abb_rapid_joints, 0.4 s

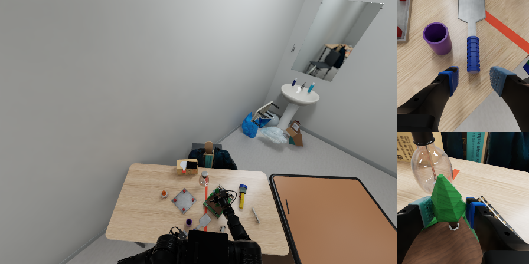R joints 20 13 -29 53 19 4 20, 408 -95 90, 88 32 -36, 33 -94 -3, 37. L joints 27 -55 46 100 -21 12 -12, 116 104 58, 52 -51 -69, -71 -70 -2, 41. Camera -75 47 1195, 70 1 -72, 4 -100 2
T_ROB_R: MoveAbsJ [20.5,13.1,-29.2,52.6,19.1,4.5,19.5], vmax, fine, tool0;
T_ROB_R: g_MoveTo 37.1;
T_ROB_L: MoveAbsJ [26.7,-54.6,45.5,100.0,-21.1,11.9,-11.7], vmax, fine, tool0;
T_ROB_L: g_MoveTo 40.6;

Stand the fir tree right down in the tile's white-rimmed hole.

T_ROB_R: MoveAbsJ [22.1,12.0,-29.8,47.0,18.6,5.8,23.5], vmax, fine, tool0;
T_ROB_R: g_MoveTo 0.0;
T_ROB_L: g_MoveTo 41.6;
